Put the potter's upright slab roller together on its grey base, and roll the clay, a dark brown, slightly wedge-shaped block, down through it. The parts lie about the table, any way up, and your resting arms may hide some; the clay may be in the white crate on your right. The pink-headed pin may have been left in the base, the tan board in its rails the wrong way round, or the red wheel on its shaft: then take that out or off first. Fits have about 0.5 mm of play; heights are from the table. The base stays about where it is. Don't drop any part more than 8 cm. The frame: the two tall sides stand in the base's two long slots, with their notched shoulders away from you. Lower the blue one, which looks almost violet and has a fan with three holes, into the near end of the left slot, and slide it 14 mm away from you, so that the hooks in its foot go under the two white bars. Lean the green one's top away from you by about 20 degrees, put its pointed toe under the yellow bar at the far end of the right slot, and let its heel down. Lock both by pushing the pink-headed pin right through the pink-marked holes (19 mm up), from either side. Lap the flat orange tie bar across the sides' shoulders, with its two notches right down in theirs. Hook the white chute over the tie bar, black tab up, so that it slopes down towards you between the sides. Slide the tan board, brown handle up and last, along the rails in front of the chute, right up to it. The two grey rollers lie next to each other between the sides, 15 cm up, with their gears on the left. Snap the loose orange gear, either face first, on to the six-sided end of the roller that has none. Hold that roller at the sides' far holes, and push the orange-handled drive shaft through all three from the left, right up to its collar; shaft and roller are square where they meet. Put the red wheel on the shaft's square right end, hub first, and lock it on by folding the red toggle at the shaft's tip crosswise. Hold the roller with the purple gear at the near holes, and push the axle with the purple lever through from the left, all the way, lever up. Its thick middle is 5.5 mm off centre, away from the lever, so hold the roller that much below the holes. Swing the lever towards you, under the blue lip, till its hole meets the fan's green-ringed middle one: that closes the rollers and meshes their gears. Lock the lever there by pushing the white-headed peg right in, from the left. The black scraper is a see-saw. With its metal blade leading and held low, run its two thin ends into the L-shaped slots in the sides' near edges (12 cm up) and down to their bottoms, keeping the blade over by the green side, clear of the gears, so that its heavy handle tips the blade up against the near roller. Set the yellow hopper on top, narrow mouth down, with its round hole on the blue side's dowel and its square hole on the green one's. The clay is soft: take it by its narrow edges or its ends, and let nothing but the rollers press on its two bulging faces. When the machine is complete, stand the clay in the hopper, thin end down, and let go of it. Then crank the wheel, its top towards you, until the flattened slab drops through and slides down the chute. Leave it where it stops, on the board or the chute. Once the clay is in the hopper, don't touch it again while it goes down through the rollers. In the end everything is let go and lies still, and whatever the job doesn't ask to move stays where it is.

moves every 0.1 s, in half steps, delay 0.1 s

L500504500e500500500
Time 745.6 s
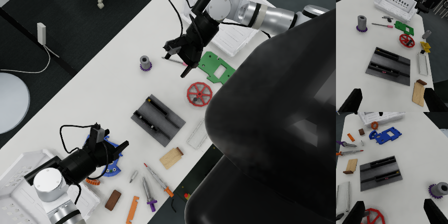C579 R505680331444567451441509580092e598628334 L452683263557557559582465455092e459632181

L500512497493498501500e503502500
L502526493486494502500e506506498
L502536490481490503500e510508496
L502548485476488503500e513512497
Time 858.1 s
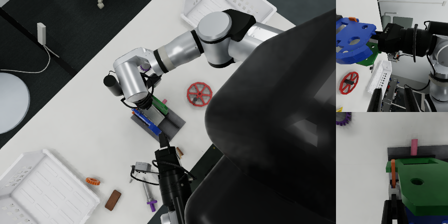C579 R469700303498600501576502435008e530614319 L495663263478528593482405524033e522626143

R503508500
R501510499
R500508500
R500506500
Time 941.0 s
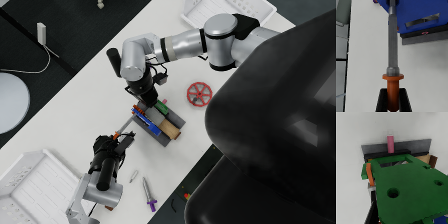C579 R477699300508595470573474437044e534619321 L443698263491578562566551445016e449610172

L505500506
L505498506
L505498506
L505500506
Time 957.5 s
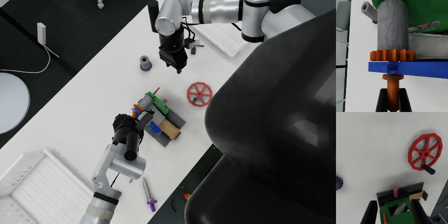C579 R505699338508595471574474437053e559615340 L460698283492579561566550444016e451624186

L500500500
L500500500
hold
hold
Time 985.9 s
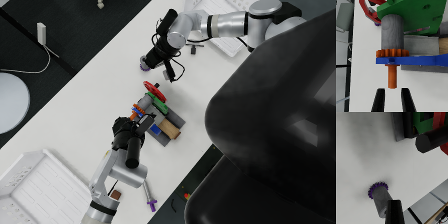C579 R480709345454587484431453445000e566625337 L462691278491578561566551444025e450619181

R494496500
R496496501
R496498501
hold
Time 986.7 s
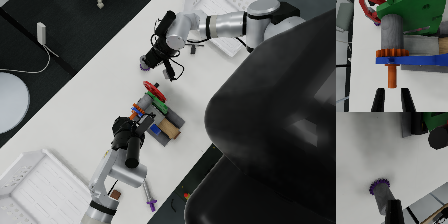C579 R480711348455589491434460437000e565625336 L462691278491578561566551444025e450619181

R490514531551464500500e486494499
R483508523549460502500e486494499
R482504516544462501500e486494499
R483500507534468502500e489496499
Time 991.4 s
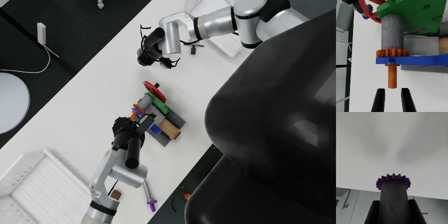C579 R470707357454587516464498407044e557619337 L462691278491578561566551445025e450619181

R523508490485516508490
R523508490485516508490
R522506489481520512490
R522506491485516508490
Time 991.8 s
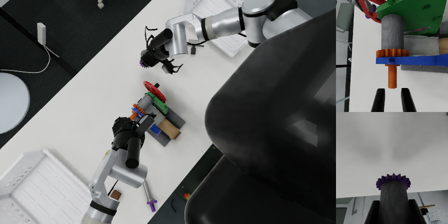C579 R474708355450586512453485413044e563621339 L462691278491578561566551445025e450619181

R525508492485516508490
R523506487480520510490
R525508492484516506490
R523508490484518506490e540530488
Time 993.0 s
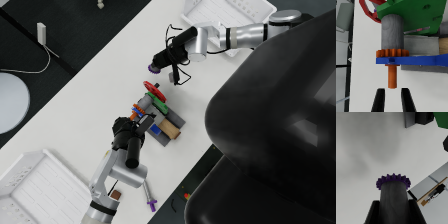C579 R486710349438578502432448449044e583632333 L462691278491578561566551445025e450619181

R523508487480516504490
R523504487477518507490e533526471
R522506491481516506490e529530466
R522510483478518506490
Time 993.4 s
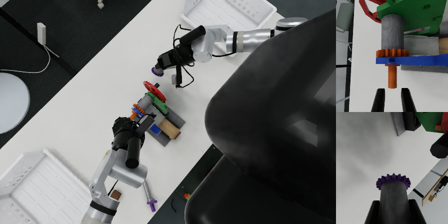C579 R490711346435576498429439465044e589635330 L462691278491578561566551445025e450619181

R524508482476518506490
R521506487480514504490
R522506491480514504490e523514477
R523504490478518506490e526518472
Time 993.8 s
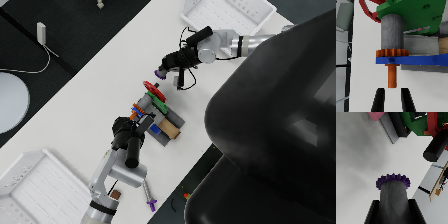C579 R494712343432573494429432483044e594638326 L462691278491578561566551445025e450619181

R521508487480516504490
R522508483479514503490
R523506487474516504490
R520506490480514504490
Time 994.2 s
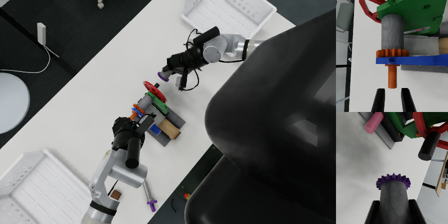C579 R498713341428569491430428502044e598640323 L462691278491578561566551445025e450619181

R523508493480514502490
R526508487474516504490
R523508490479514503490e514512477
R525510489479514500490
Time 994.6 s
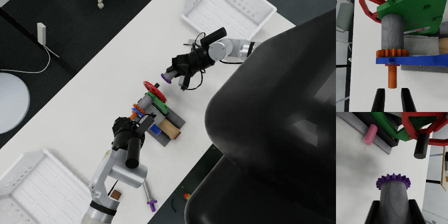C579 R503714339425565487434428520044e601641320 L462691278491578561566551445025e450619181

R523508487473516503490
R522508489477512501490
R523510490479512500490
R523508487474516501490
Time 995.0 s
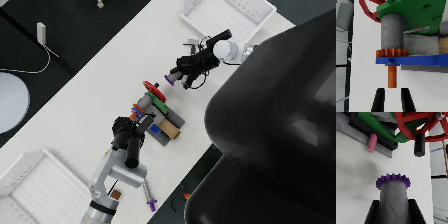C579 R507715336423562484437432537044e604642316 L462691278491578561566551445025e450619181

R522508489477514501490
R522508489477512501490
R525508489474514501490
R523508490479512500490
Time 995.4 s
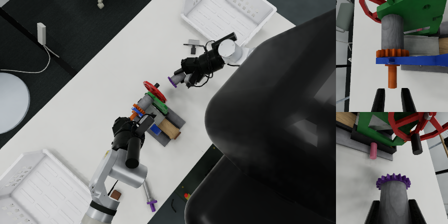C579 R511716334420557480443440556044e606643313 L462691278491578561566551445025e450619181

R522508489476510500490
R523506487472512501490
R522506491479512500490
R522508489477510499490
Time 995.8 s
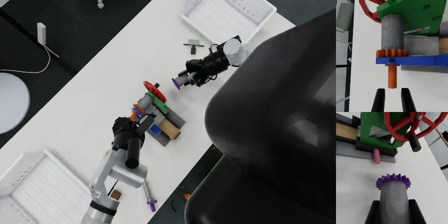C579 R515717332419553477447449568044e607644311 L462691278491578561566551445025e450619181

R523508487470512500490
R522508491476510500490
R522508491477510499490
R523506487472512498490
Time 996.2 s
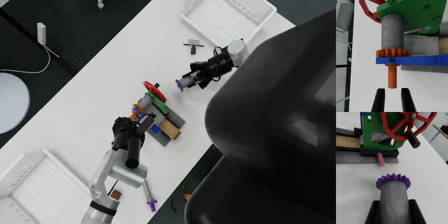C579 R519718330417549474452462579044e607644310 L462691278491578561566551445025e450619181

R520506490477510499490
R520506490477508499490
R523506487470510500490
R519506491477508499490
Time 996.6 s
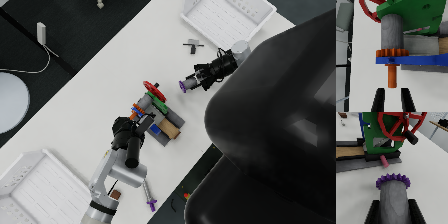C579 R524719327416545470457478588044e607645309 L462691278491578561566551445025e450619181

R516506494480508499490e498496510
R516504491476508500490e497496511
R522508491476506497490
R510502496486504499490
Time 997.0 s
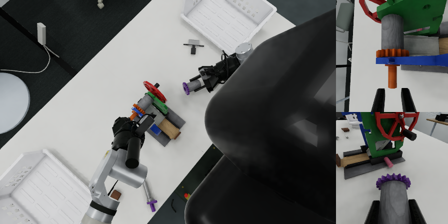C579 R527720325414540468463493592044e607645310 L462691278491578561566551445025e450619181

R507504496489504499490
R509506495486504499490
R510508494485504498490
R507506493486504499490
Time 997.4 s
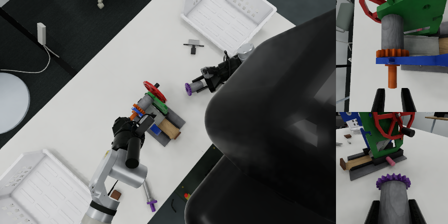C579 R530721324414538467465503594044e605645310 L462691278491578561566551445025e450619181

R506506495489504499490
R504504496492502499490
R501506499e489498512
R497508500e487498512
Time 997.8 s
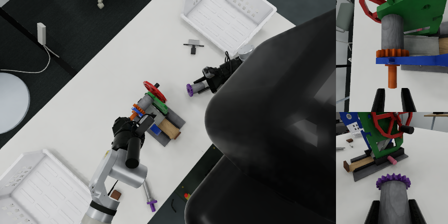C579 R531722323413535465467510594044e603646311 L462691278491578561566551445025e450619181

R501510501
R500508503
R497508500
R496506498
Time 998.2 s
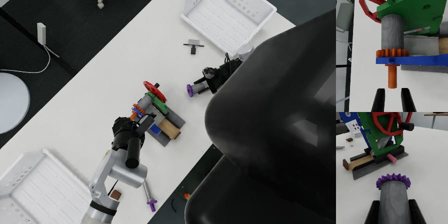C579 R532724323413536465467510594044e600646312 L462691278491578561566551445025e450619181

R497508500
R499508499497502500490
R497508500
R497508500
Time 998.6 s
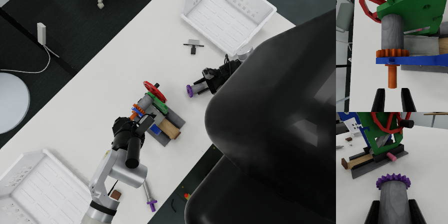C579 R532726323413536465467510594044e597646312 L462691278491578561566551445025e450619181

R496506501
R494504500
R497502500
hold
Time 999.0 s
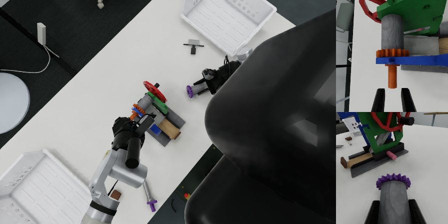C579 R532727323413536465467511594044e593647313 L462691278491578561566551445025e450619181

hold
hold
R497504500
R497506500
R496506501
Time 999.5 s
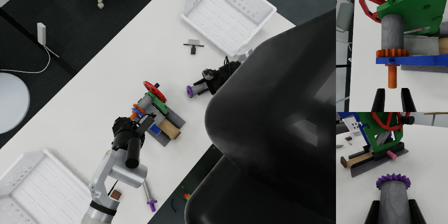C579 R532728323413536465467511594044e590647313 L462691278491578561566551445025e450619181

R496504501e467500508
R496502501e480500504
hold
hold
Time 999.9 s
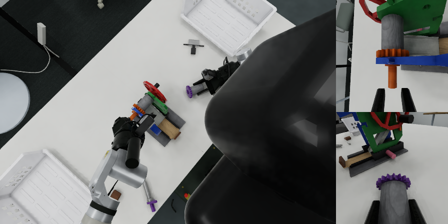C579 R531728323413536466467511594044e586647314 L462691278491578561566551445025e450619181

hold
R500500500500500500514
R500500500500500500512
R500500500500500500510
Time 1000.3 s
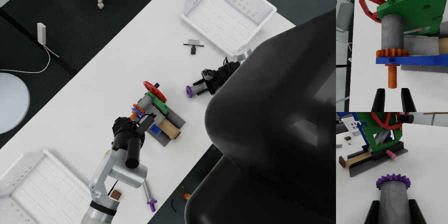C579 R531728323413535466467511594049e586647314 L462691278491578561566551445025e450619181

hold
hold
hold
R510496505
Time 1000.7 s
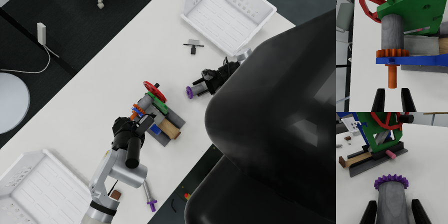C579 R531728323413536466467511594054e587647314 L462691278491578561566551445025e450619181

R521492508
R529490512
R531490510e534494502
R526494509e518496502
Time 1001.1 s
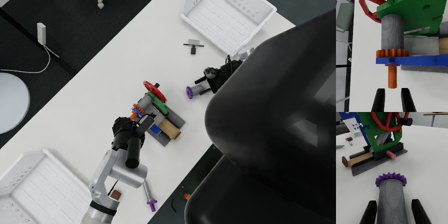C579 R535726325413535466467511594054e591646315 L462691278491578561566551445025e450619181

R527494506e515496502
R525490510e521494503
R529490512e521494503
R526490509
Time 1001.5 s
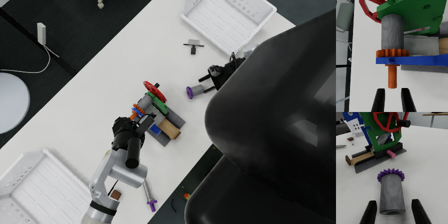C579 R539724327413535466467511594054e597645315 L462691278491578561566551445025e450619181

R524490508
R517494504
R511460503
R510424505e617450493
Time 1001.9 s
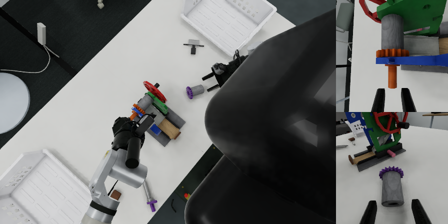C579 R542722327413535466467511594054e602644315 L462691278491578561566551445025e450619181

R518442500
R520486493
R507504496
hold
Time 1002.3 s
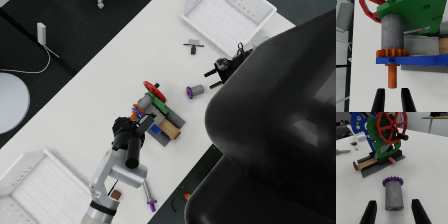C579 R543713328413535466467511594054e615638314 L462691278491578561566551445025e450619181

hold
L498502491e500498494
L488506471499494501500e501490480
L478512442498488504500e504482462
L474516416496484504500e506472444
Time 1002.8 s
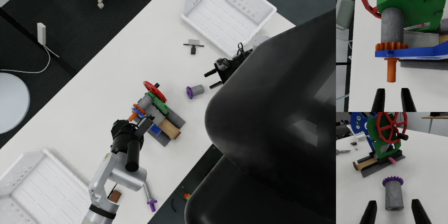C579 R543713328413535466467511594054e615638314 L459691275489578561567551447025e450617178

L475518391493482504500e510460433
L480512378494484505500e511446428
L491508369493486504500e514436429
L502500367490486501500e517428434
